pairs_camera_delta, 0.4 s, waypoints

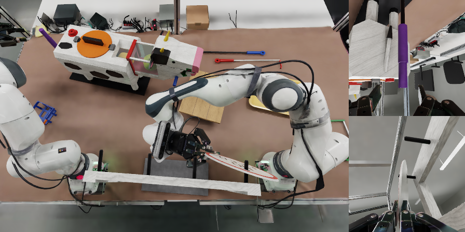R 111 109 483, 63 10 -77, -26 96 -9, 5. L -774 -420 891, 83 -22 52, -42 -85 31, 59. Camera 1040, -2 -35 -94

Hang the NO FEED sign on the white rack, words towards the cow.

R: position x=+3 y=+4 z=+3 rotation rx=+0.3 ry=-0.2 rz=+0.3 grip=-5 | L: position x=+0 y=+0 z=+0 grip=-1
